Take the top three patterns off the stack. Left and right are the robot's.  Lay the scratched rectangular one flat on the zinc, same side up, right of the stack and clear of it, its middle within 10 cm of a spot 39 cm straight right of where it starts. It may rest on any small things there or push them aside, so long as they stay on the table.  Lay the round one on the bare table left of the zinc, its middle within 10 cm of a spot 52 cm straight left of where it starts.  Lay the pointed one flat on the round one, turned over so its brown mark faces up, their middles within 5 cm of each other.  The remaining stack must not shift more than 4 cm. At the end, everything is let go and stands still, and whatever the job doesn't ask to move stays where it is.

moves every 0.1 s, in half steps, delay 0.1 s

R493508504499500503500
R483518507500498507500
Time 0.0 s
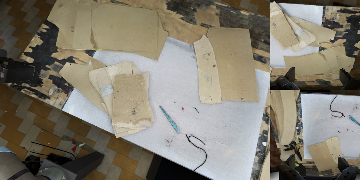C574 R603591223517588545408497540087 L436589295518587545407499538088

R462542518499496514500
R445560525500496521500
R421586539501494530491
R410598543500494535491
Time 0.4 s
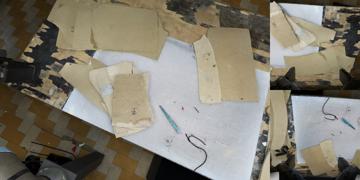C574 R594601227505589545408487537087 L436589295518587545407499538088

R399608549500492539486
R398608548500492539494
R398610548500492539490
R398610548500492539494
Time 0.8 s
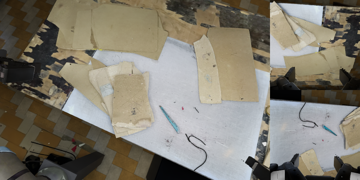C574 R576621235481587545413464533073 L436589295518587545407499538088

R398610548500492539490
R398608548500492539494
R398608548500492539490
R399608549500492539495
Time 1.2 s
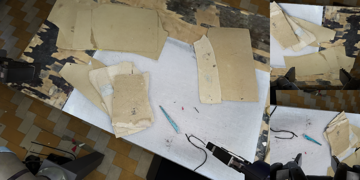C574 R558641244458580543423444529063 L436589295518587545407499538088

R398608548500492539490
R398608548500492539495
R397608546500492539490
R398606548500492539495
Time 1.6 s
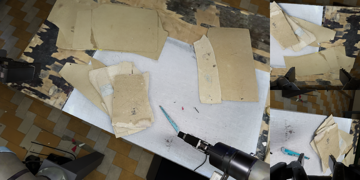C574 R539660253437567540438426525053 L436589295518587545407499538088

R412592540499492533492
R425580534498494529500
R450554522499496519500
R465536516501498513500
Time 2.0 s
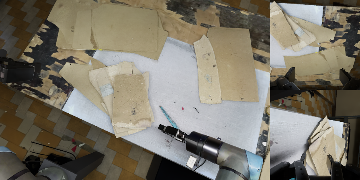C574 R525675259424554537452416523045 L436589295518587545407499538088

R486514508
R493506504
hold
hold
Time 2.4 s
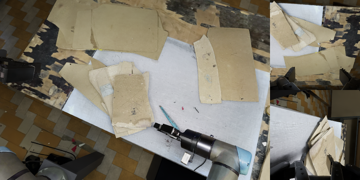C574 R523677260423552537454414523045 L436589295518587545407499538088

hold
R495504503
R489508504
R473516509
R462522510
R460522512
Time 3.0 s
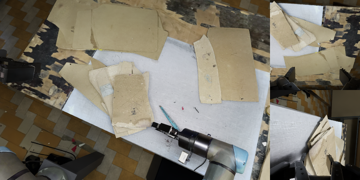C574 R519679262423552537453414522045 L436589295518587545407499538088

R468520509
R479514508
R483512507
R491506505
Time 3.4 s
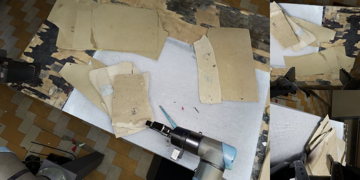C574 R515682263423552537453414522045 L436589295518587545407499538088

R497502502
R500500500500500500460
R500500500500500500460
R500500500500500500460
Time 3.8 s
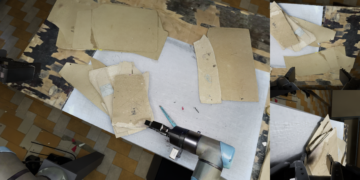C574 R514683264423552537453414522030 L436589295518587545407499538088

R500500500500500500470
R500500500500500500485
R500500500500500500492
R500500500500500500493
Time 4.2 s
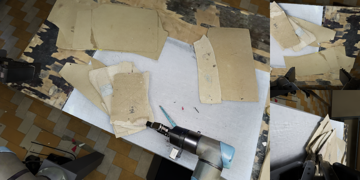C574 R514683264423552537454414522007 L436589295518587545407499538088

R500500500500500500493
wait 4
R500488500502500503493
R500476500503500510493
R498442501510500522493
R498418501515500530493
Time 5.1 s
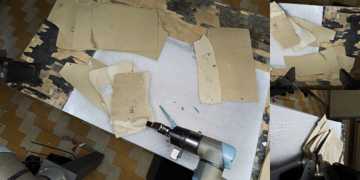C574 R514679264420546538458411521006 L436589295518587545407499538088

R510408497516502532494
R524416490514502529495
R559440477511504519500
R583456468509506511500
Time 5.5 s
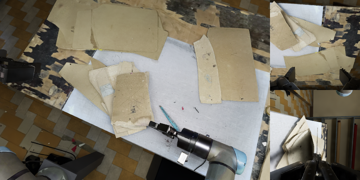C574 R518664262414527542476404513002 L436589295518587545407499538088

R595474461504508507500
R589476462503506505498
R565484472
R544488481
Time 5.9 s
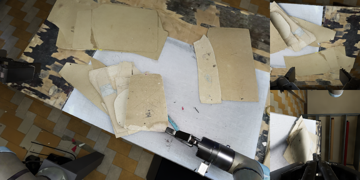C574 R534659255414523546480403511002 L436589295518587545407499538088

R518494492
R510496497
hold
hold
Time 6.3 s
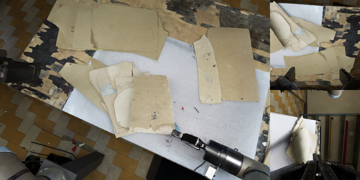C574 R536659254414523546480403511002 L436589295518587545407499538088

hold
R510500497 L508508498499498503500
R520502491 L514516496499498505500
R548504479 L534538492498494513500
R565506469 L548552486497492518500
R597508455 L574576480495486526492
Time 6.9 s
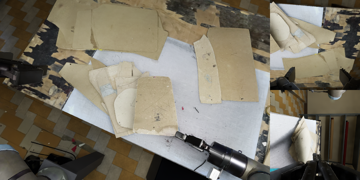C574 R543659251414523546480403511002 L441595293511589545406494535088

R612510446501498502498 L585590476493484532492
R629512439 L596602474493482536487
R630512438500496500498 L598602473493484536495
R632512437 L598602473493482536491
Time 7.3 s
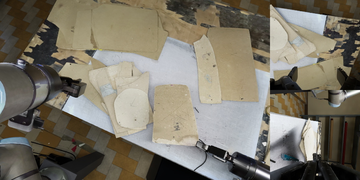C574 R564661241414523545480403510002 L457612289487591540407475526075

R630512438500496500498 L599600472493482536495
R629512436 L598600473493482536491
R629512436501496502498 L599600472493484536495
R606536447497496495498 L599600472492482535491
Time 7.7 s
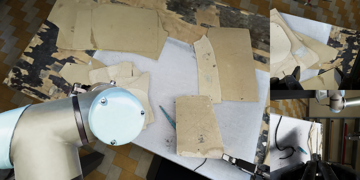C574 R588663229413523544480403510002 L475630284463586534412455517066

R582562462495496491498 L601602471492482535495
R540574481489500481498 L599602472492482535491
R520570491488500475498 L599600472493482536495
R502552496485500470498 L599600472493482536491
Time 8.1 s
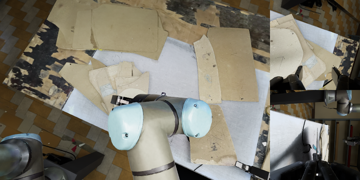C574 R599674224415534541470406515002 L493648279441577525423437510057

R503542498485500470497 L601600471493482536495
R503534498485500470497 L599600472492484535491
R503534498485500470496 L598596473492484535495
R503528498487500473495 L584584477492486530493
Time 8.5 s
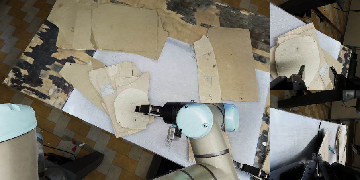C574 R600681224424553537452415523005 L511666274423562514438422506048

R503522498490500478495 L571570479495486526500
R502512499494500490495 L545548485497492518500
R499506498 L532532491500494512500
L511514496
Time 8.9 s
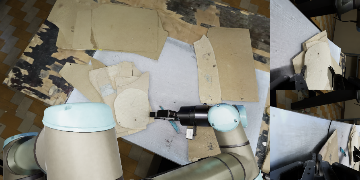C574 R600684224429562534445421527006 L520676271415552508448415504045

L508506498
hold
hold
R503498498500500500514
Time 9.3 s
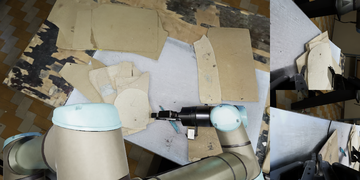C574 R600684224429562534445421527006 L521677271415551507449414504045

R507494496499500498508
R517472493497500495526 L490508499
R524452490497500490517 L479516500
R523420491498500492540 L463526501
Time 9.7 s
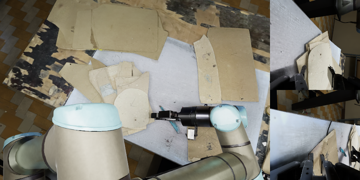C574 R602680222430564533443423528026 L520679270414551507449414504045

R513402495499500494535 L458526504
R508402498498500497540 L463520503
R506416499498500497538 L473514504
R506444499498500497532 L488506503
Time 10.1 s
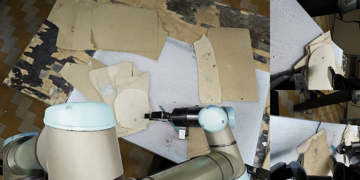C574 R604664221432566532441425529067 L514683271414551507449414504045

R504462500501500497520 L492502502
R503484501501500497508 L498498501500500500460
R501492502 L498498501500500500460
L498498501500500500460
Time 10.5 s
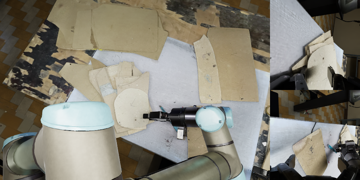C574 R605659221433567532440426529087 L513683271414551507449414504030

L498500501499500498470
L498500501499500498486
L500498500500500500495
hold
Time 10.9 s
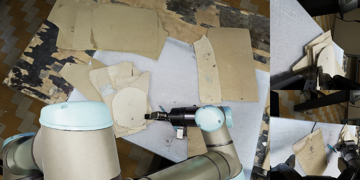C574 R605659221433567532439426529087 L513683271415552507448414504004

hold
hold
hold
hold
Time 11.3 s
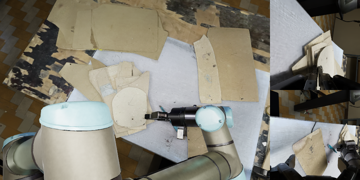C574 R605659222433567532439426529087 L513683271415552507449414504004

hold
L498494501500500504496
L498486501501500509496
L498462501501500522496
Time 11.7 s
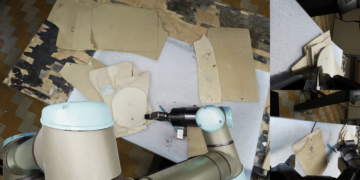C574 R605659222433567532439426529087 L512682271413549507451413504004

L498444501503500533496
L474432506503502537497
L448430510503506537497
L429446514503508526497
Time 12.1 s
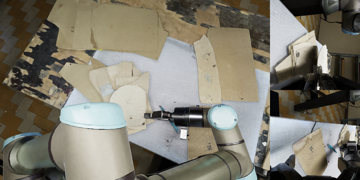C574 R605659222433567532439426529087 L506670272404527510473404503003

L431462512502508515498
L448482510500504504498
L465488507
L486494504
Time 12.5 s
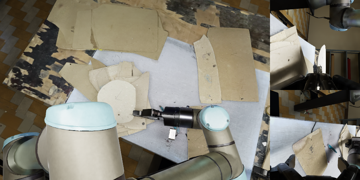C574 R605659222433567532439426529087 L498667273403523512478403503003

L495494503
L501496502
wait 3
L489498504500502500498
L477498509500504500498
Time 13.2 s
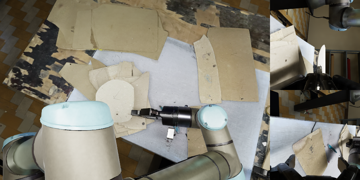C574 R605659222433567532439426529087 L497666274403523512478403503002

L445500521500508500498
L424500528501510497498
L389500539501512497498
L371500545499514498498
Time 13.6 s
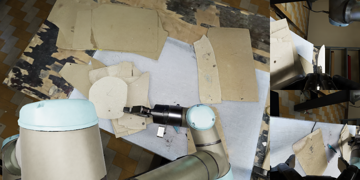C574 R605659222433567532439426529087 L485666278405524518477403504002

L356502551499516498498
L356502551498516497498
L356502551498516497498
L354500551499516498498
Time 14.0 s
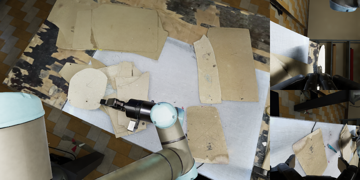C574 R605659222433567532439426529087 L459666287407525527476403508002

L355500552499518498498
L354500551501518497498
L356502551498516497498
L355502550499516498498
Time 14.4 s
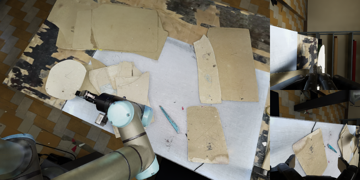C574 R605659222433567532439426529087 L433666297411527537475404511002

L355502552499516498498
L354500551501518497498
L358504550498516497498
L363508547498516497498
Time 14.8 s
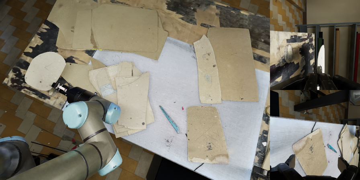C574 R605659222433567532439426529087 L407667306416529546475404514002

L404536533495510491498
L441562518493506488498
L480580505488502484498
L488580500487500482498
